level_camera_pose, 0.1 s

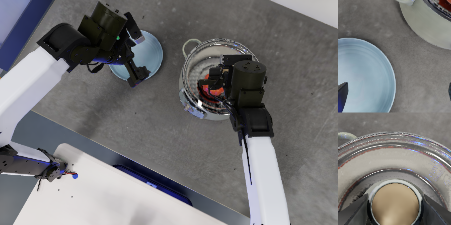R 157 611 231, -1 70 71, 100 0 1, 46. L -83 594 255, 44 87 23, 46 0 -89, 88. Camera 796, 0 98 17, 100 0 0
R539653308499570571600500501046 L479648314544587523546500411088

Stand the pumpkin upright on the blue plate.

R539641309499566575600500501000 L479648314544587523547500411088
